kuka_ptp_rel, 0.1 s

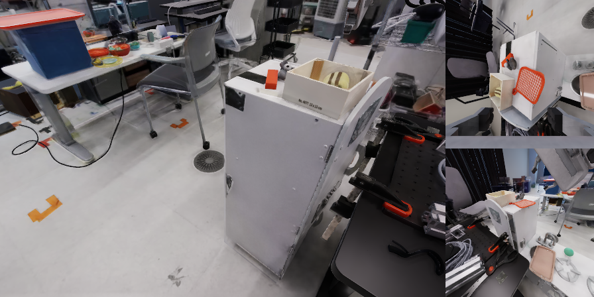R joints -13 41 -20 -96 46 94 -16, 545 -186 124, -11 72 -69, 9 -68 -72, 71. Camera 360 537 239, 50 -57 -65, -75 -66 -1

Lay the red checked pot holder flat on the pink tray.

PTP_REL {A1 -2.10, A2 3.99, A3 1.17, A4 4.46, A5 0.62, A6 -2.47, A7 -0.07}
GRIP(74.0)
